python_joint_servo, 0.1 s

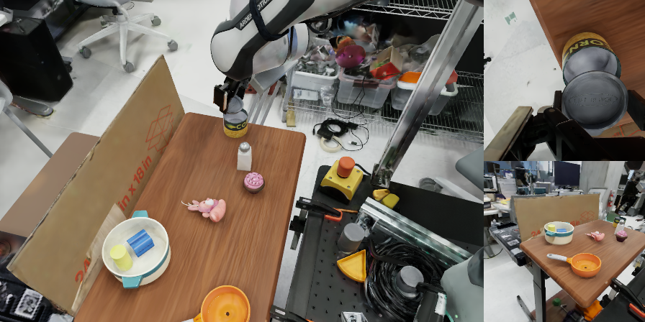R joints -14 29 -11 -114 16 154 -21, 600 -278 89, 20 -6 -98, 27 96 0, 66. Camera 334 362 683, 22 -60 -77, -94 -35 0
arm.servo_j([-0.237, 0.497, -0.201, -1.995, 0.274, 2.689, -0.362])
arm.gripper.move(0.066)

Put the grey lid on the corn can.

arm.servo_j([-0.241, 0.511, -0.196, -1.993, 0.278, 2.696, -0.369])
arm.gripper.move(0.026)
